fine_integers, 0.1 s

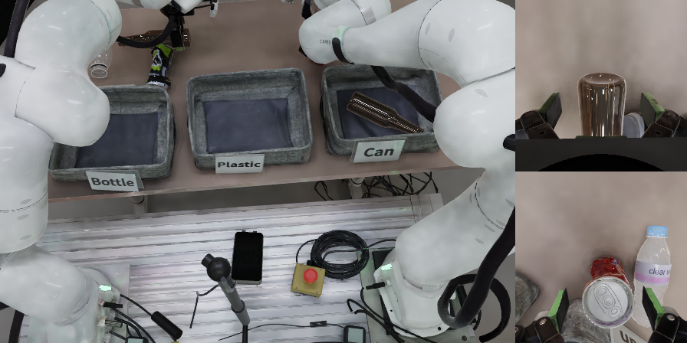R 565 -226 92, 24 -1 -97, 70 -69 18, 85. L 656 136 33, 0 0 -100, -100 1 0, 87. Camera -188 -17 1033, 39 -3 -92, -7 -100 0
56490,-22586,9221,27807,11797,3398,8513,65558,13643,3306,22146,-22265,34,8669

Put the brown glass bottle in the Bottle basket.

56654,-22618,9142,27812,11671,3487,4389,65676,13557,2192,22145,-22253,56,4691
